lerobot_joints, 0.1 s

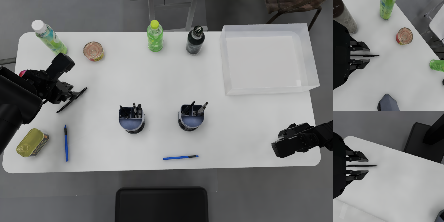R joints -24 -72 52 -90 20 -3 62, 359 -455 53, 0 -1 -100, 95 32 0, 29. L joints -56 42 -69 -62 28 46 -41, 562 324 59, 22 -24 -95, -74 -67 -1, 29. Camera 302 6 847, 22 -4 -98, -4 -100 3
{"right_j1.pos": -24.0, "right_j2.pos": -72.2, "right_j3.pos": 52.0, "right_j4.pos": -90.0, "right_j5.pos": 20.3, "right_j6.pos": -3.1, "right_j7.pos": 62.5, "right_grip.pos": 27, "left_j1.pos": -55.8, "left_j2.pos": 42.1, "left_j3.pos": -69.4, "left_j4.pos": -62.3, "left_j5.pos": 28.4, "left_j6.pos": 45.8, "left_j7.pos": -40.5, "left_grip.pos": 27}

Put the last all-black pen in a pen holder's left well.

{"right_j1.pos": -22.9, "right_j2.pos": -69.7, "right_j3.pos": 53.2, "right_j4.pos": -89.6, "right_j5.pos": 22.0, "right_j6.pos": -1.4, "right_j7.pos": 60.9, "right_grip.pos": 28, "left_j1.pos": -56.6, "left_j2.pos": 34.4, "left_j3.pos": -70.3, "left_j4.pos": -50.8, "left_j5.pos": 26.4, "left_j6.pos": 41.5, "left_j7.pos": -41.4, "left_grip.pos": 28}
